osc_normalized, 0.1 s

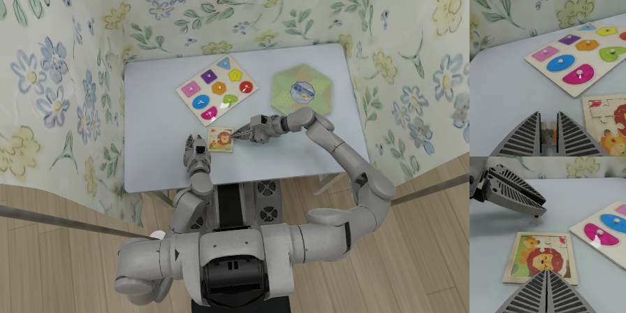R 461 -45 20, 11 78 -61, 99 -13 1, 0. L 462 116 43, 80 9 -59, -5 -97 -23, 22. Camera -11 -11 1272, 29 -2 -96, -10 -99 -1

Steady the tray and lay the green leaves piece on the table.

[0.000, 0.000, 0.000, 0.000, 0.000, 0.000, 1.00, -0.027, 0.154, -0.002, -0.048, -0.009, 0.089, 0.70]
